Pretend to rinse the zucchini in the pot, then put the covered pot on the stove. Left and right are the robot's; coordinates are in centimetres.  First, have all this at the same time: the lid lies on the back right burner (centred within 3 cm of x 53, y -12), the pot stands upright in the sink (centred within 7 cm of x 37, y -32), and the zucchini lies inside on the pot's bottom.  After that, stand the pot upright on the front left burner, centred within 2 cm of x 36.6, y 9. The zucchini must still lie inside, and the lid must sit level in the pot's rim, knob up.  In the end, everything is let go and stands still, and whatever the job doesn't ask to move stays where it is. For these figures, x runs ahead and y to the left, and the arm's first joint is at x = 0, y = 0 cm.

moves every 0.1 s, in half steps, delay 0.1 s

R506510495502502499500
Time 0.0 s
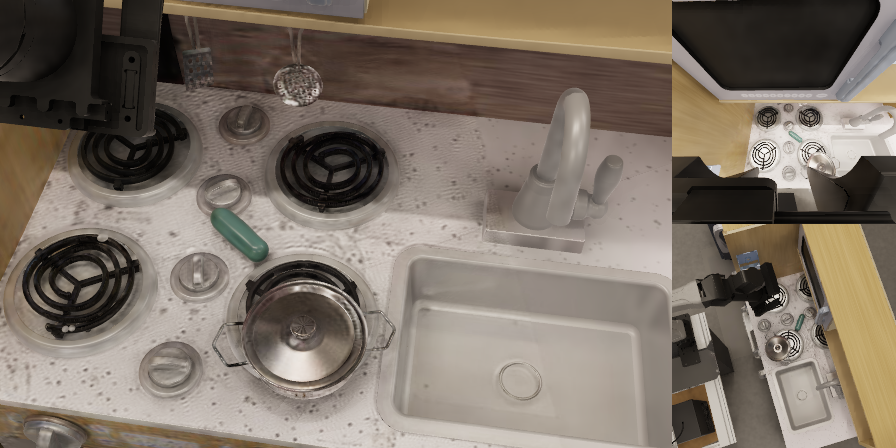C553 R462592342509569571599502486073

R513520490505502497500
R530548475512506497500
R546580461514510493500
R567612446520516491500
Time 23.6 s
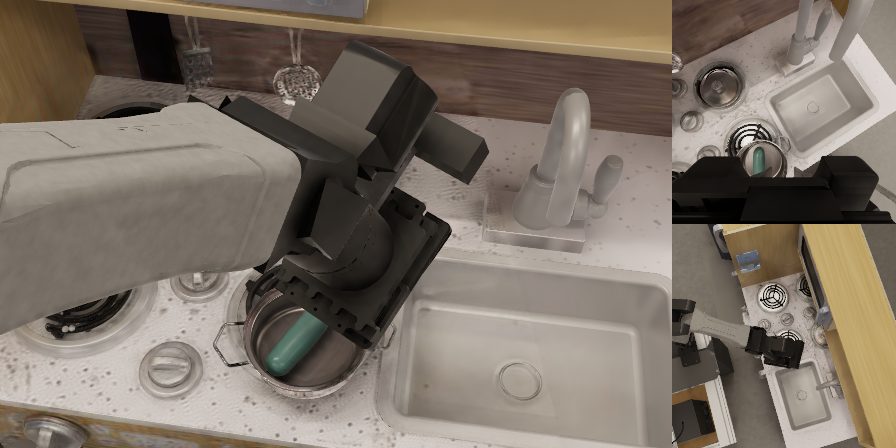C553 R504639327528590532578498437033

R486498480490496511500
R492494488494498510500
R497494493497498508500
R497492495496498506500
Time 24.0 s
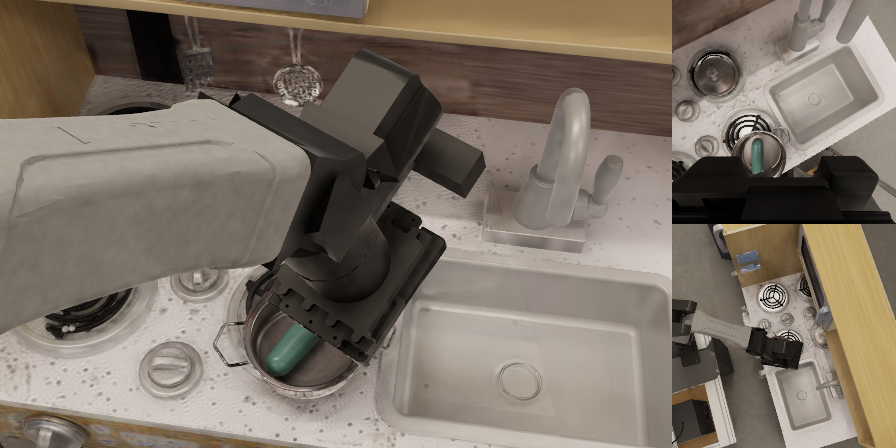C553 R502639325525592529579498439033

R500494496
R500498496
R499502494
R500502496
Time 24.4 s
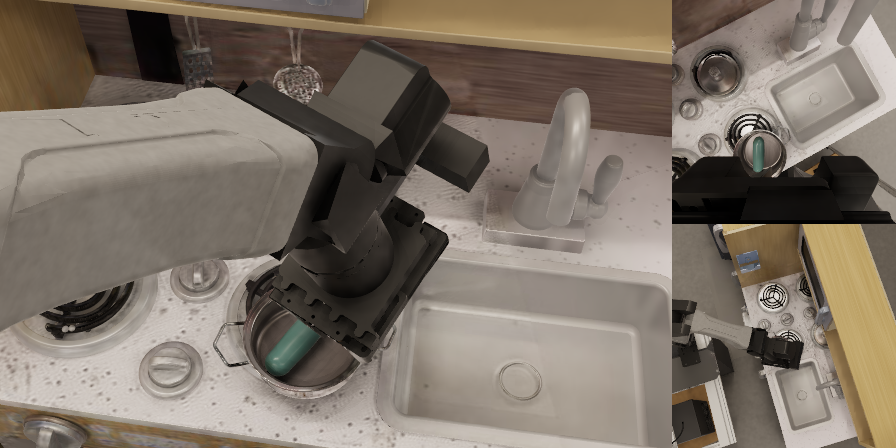C553 R502639325523593528579499439033

hold
hold
R502498504
R502498504
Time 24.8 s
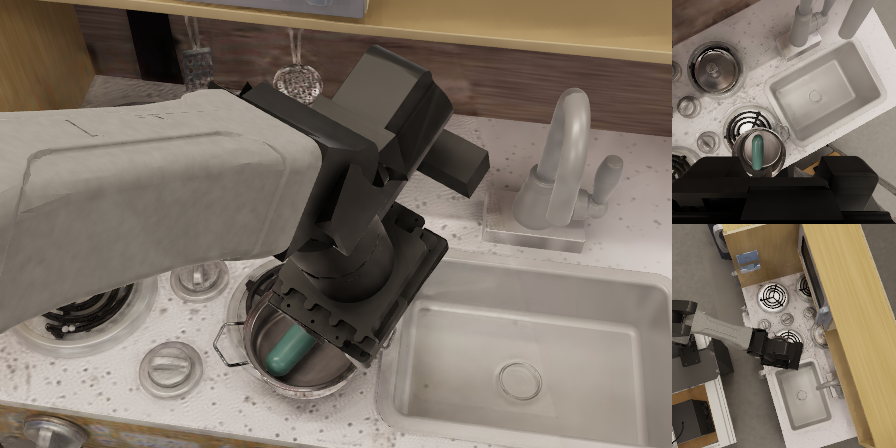C553 R502639324522593528579499439033

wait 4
R505510506
R507522510
R510538511503500501495
R514546516504500498495
R511548515505500497500
R510550511505500497500
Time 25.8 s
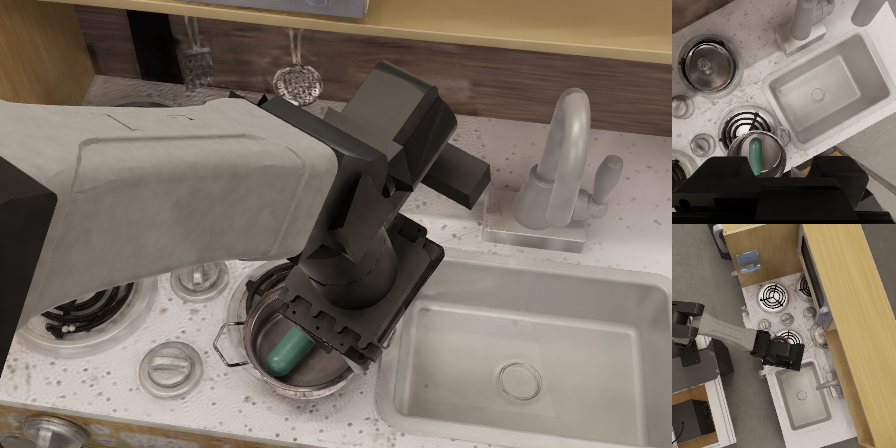C553 R503645326521594526579499439027

R504548505
R503546501
R502534499
R502522499
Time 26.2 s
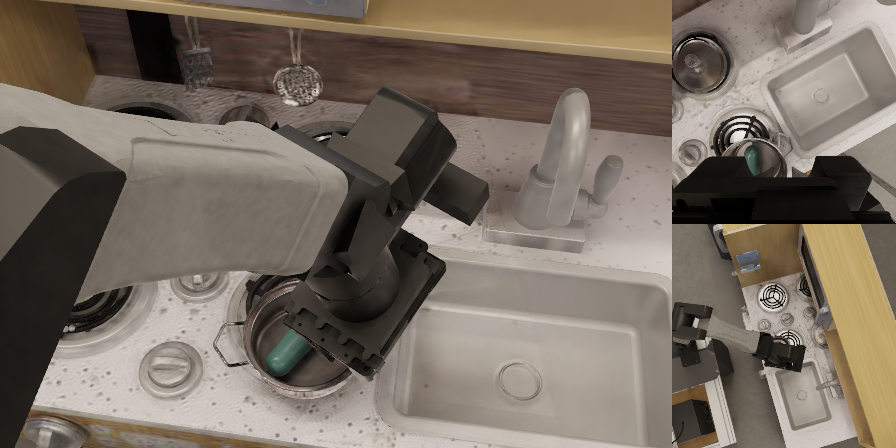C553 R503650326521594527579499439027

R502514499
R499512498
R498514496
R497514495
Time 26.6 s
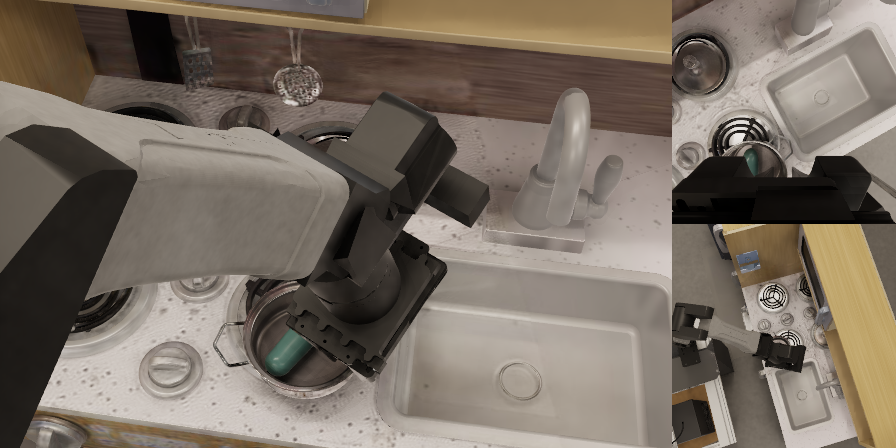C553 R503650327522593528579500439027

R497510495
R499506498
hold
hold
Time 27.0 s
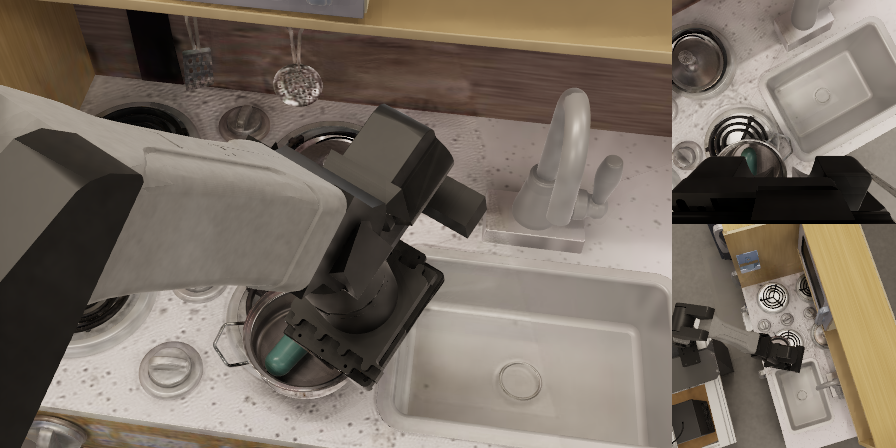C553 R503652326522593528579500439027

hold
hold
hold
R499500498500500500473
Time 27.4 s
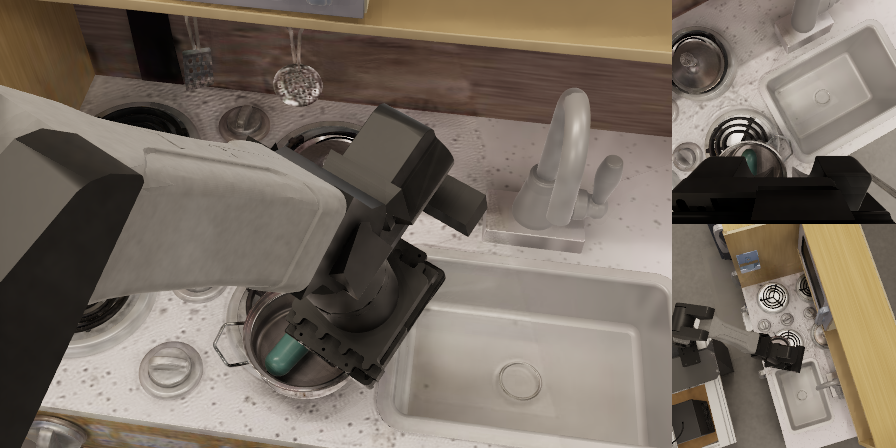C553 R503652326522593529579500439027

R499500498500502500473
R499500498500500500486
R499500498500502500493
R499500498500502500493
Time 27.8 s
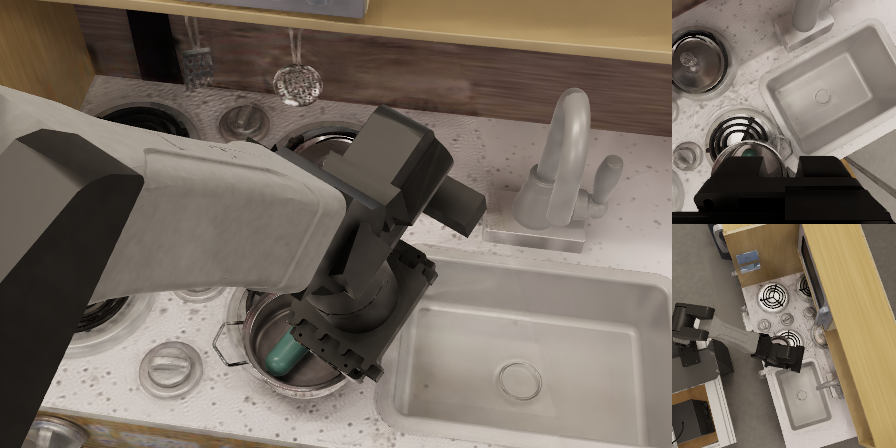C553 R503652326522593529579500439008

R499500498500502500493
R499486498
R499472498
R505452496
R508434494
R528428489500504500493
R547428491
R580432482503506496493
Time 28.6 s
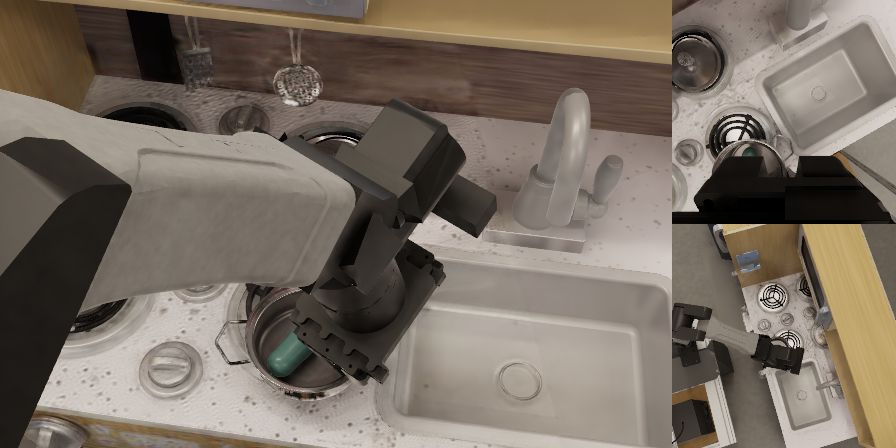C553 R508647324522594526577500436008

R597438472503508496493
R612448469501506497493
R617464471498504501493
R609488486495498504493
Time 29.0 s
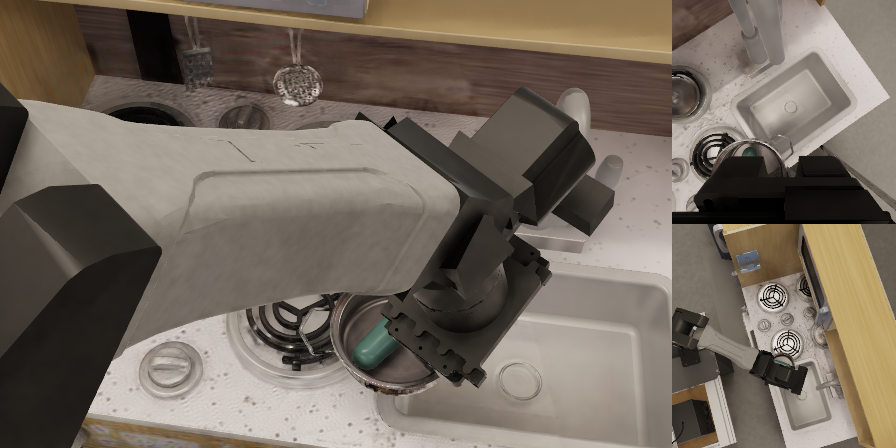C553 R529640319528592527571498430008

R599502500494492507493
R591514524496484506493
R590520541496480506493
R577528546498480505493
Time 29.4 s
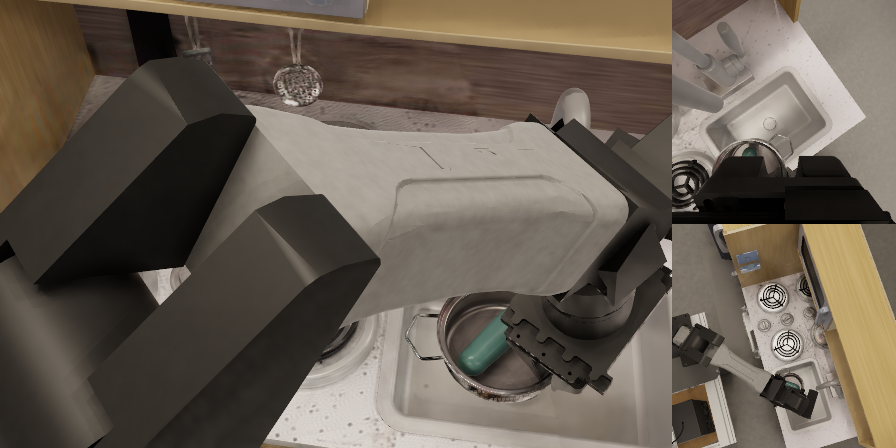C553 R544644321527593526573498432008

R562534542498482505493
R538548529498486505493
R525560521496490506493
R515580517498492505493
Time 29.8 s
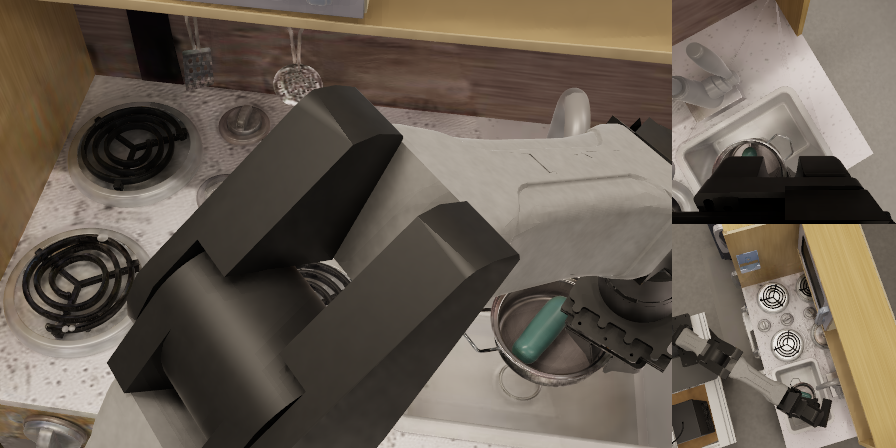C553 R553653327524593527578499437008

R516592519
R517586523
R521576526506498495493
R520556524506498493493
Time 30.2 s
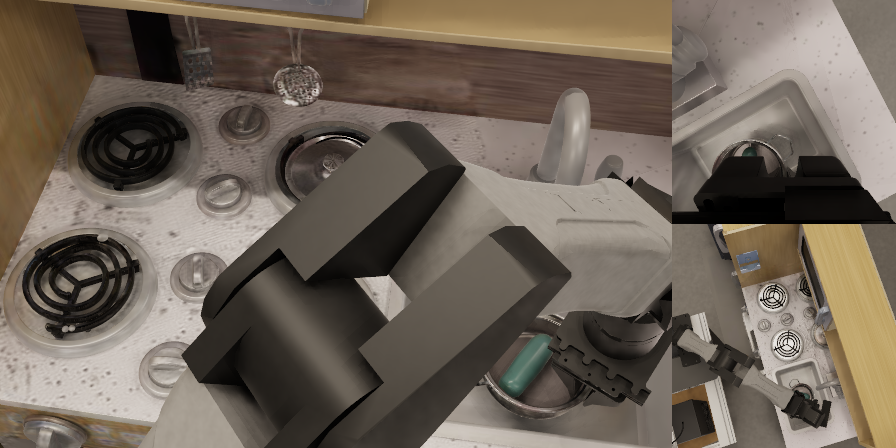C553 R553669327520595525579500438008

R517544521506498493493
R513524518506498495493
R508512516505498496493
R503510512
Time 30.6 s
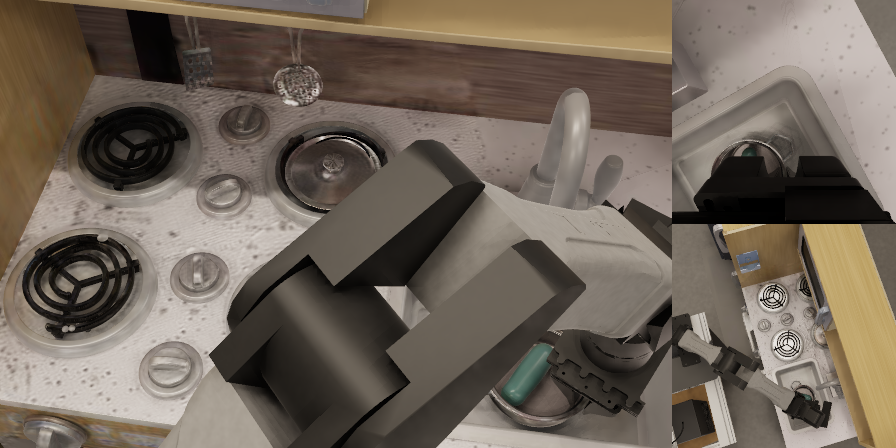C553 R555673329522594527579499438008

R500510509
R497510508
R497510508
R499510507
R498510505
R498508505
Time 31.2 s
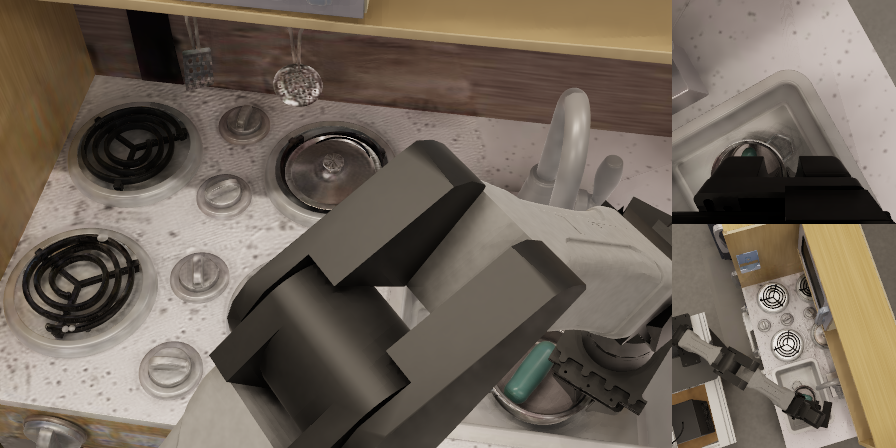C553 R556673329523593528579499438008

R499508503
R498508501
R497508499
R497508499
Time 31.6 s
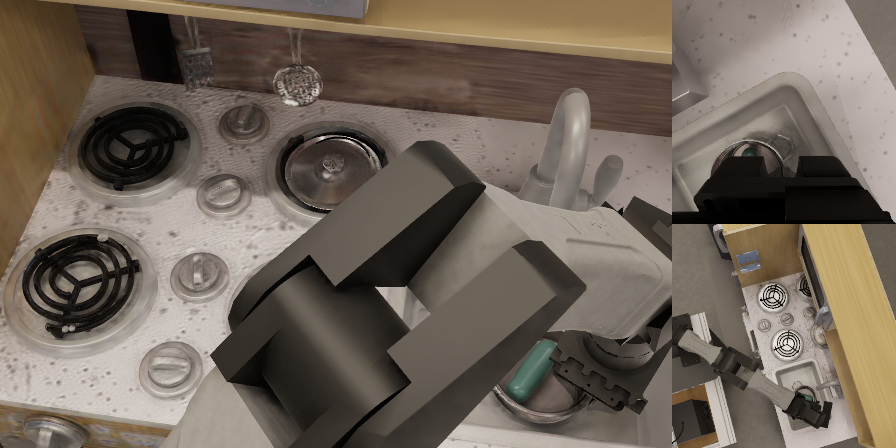C553 R556673330523593528579499438008

R497508499
R499508498
R499506498
R497506499
R496506497
R496506497
R496506497
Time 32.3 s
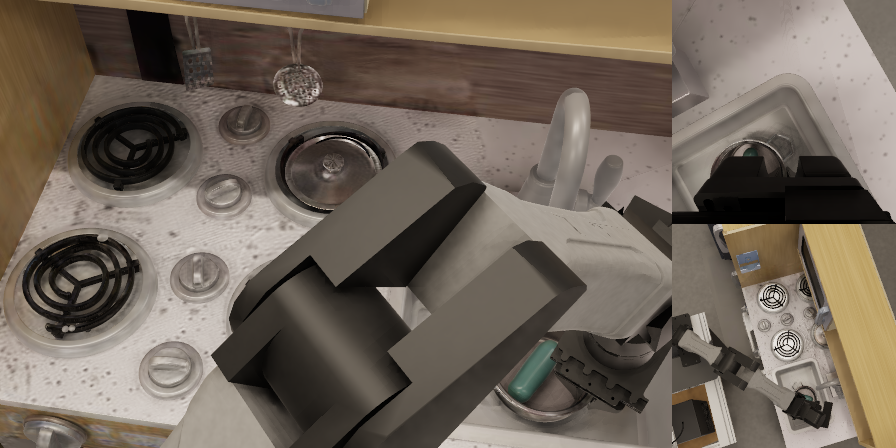C553 R556673330523593529579499438008

R496506497
R496506497498500501517
R496506495498500501517
R496506495499500503516
R498492496
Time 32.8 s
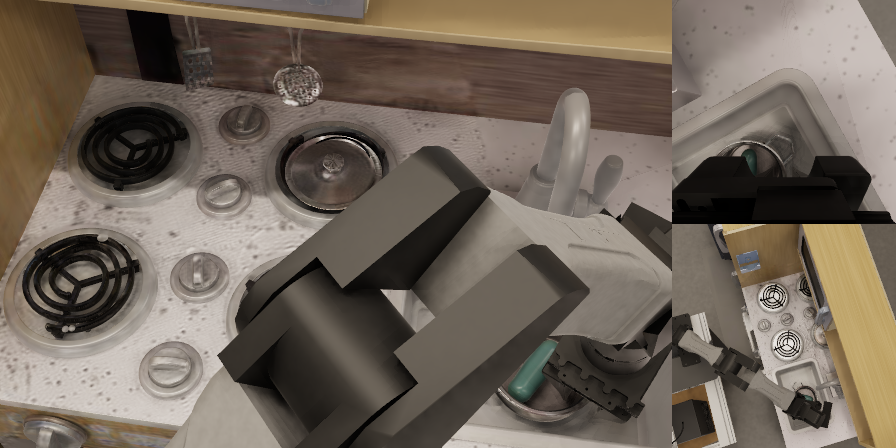C553 R556676330522593528579500438026

R499488498
R499488498
R499488498
R498490496
R499488498
R499490498
R499490498
R498490496
R499490498
R499490498
R499492498
R499492498
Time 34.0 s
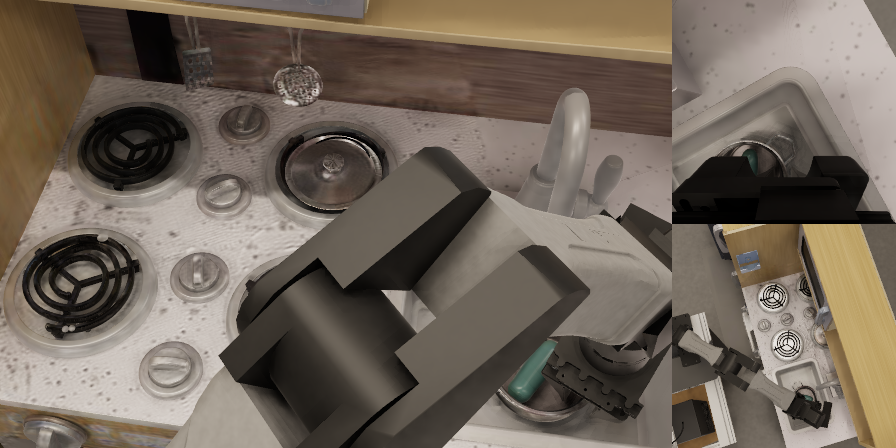C553 R555676329522593528579500439024

R500492500
R503492501
R504492503
R505492502
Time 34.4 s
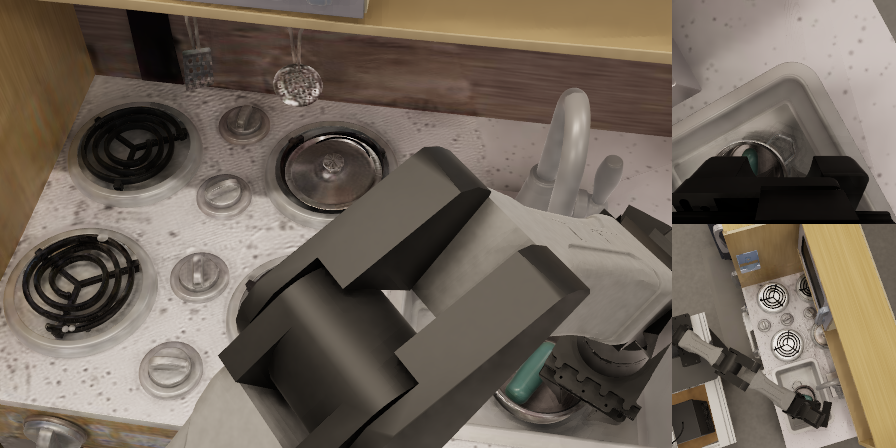C553 R554676329521594528579501439024

R506492504
R506492504
R506492504
R506492504501500497476
R506492504501500497476
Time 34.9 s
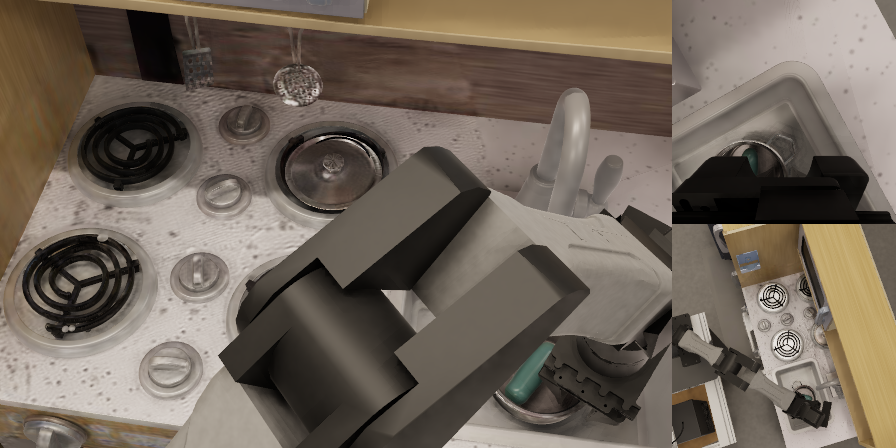C553 R554676329520594527579501439010

R506492504501500497490
R509492505503500496492
R509492505503500496492
R507492506503500496492
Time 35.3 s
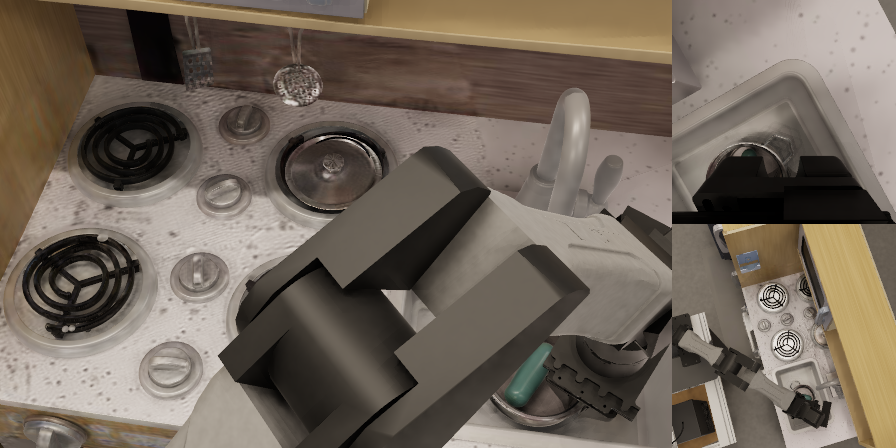C553 R554676329520594527579501439009

R507478506
R507462506
R503426501
R498396496
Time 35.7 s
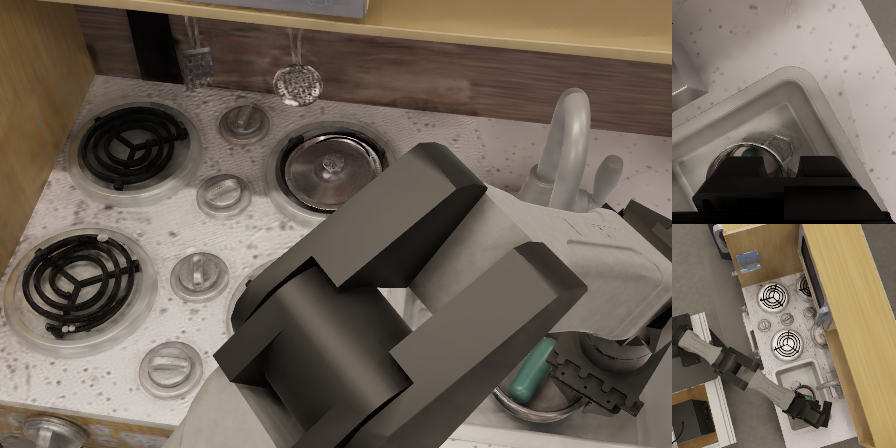C553 R555669329521594528579500439009

R493376490
R491370485
R477392480
R460420472495498504492
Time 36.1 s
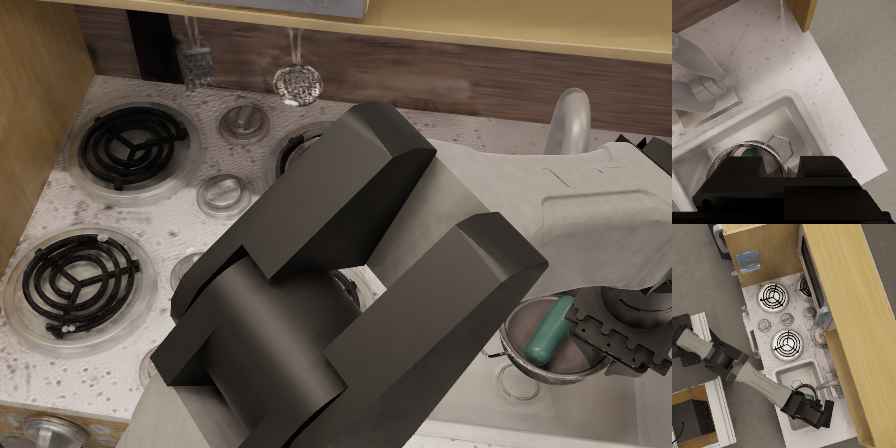C553 R555650329525592530579499439009

R437456461493498508492
R414486450492496511492
R382506438491494513492
R369512434494492510492
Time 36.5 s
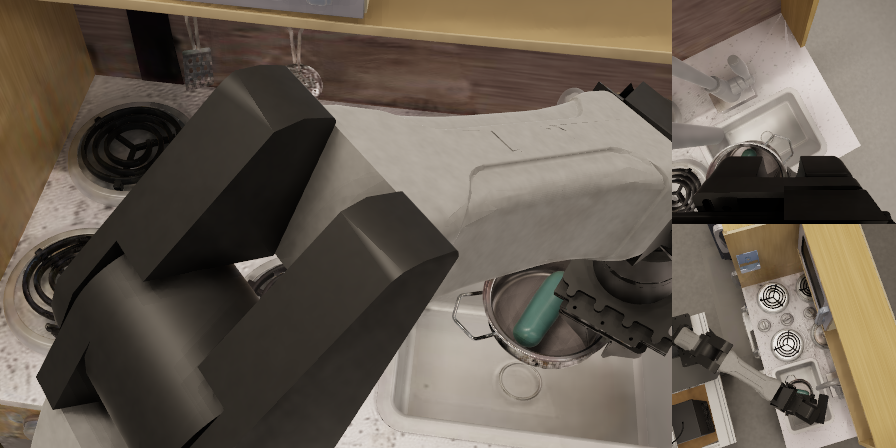C553 R544640322523593529580499440009

R363506443497490504492
R367496461503488496492
R371494490506488493492
R371500508507488492492
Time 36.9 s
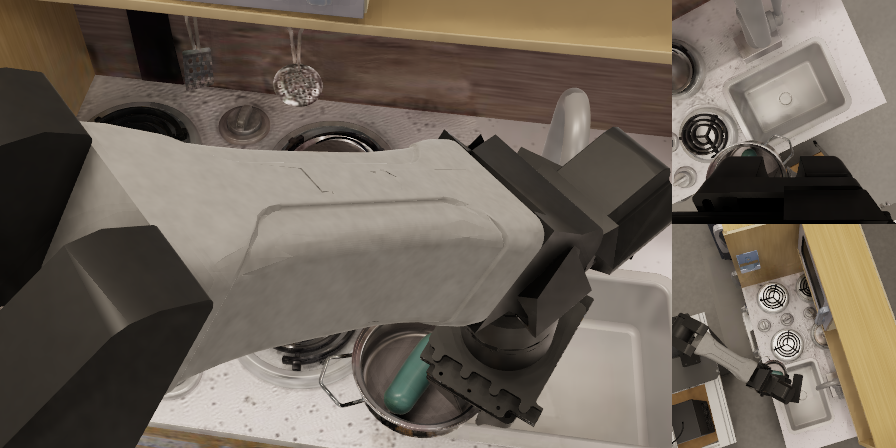C553 R516638311517594528584501447009

R370512533506492495492
R366520548504496500492
R368524571503500501492
R372526585504504500492
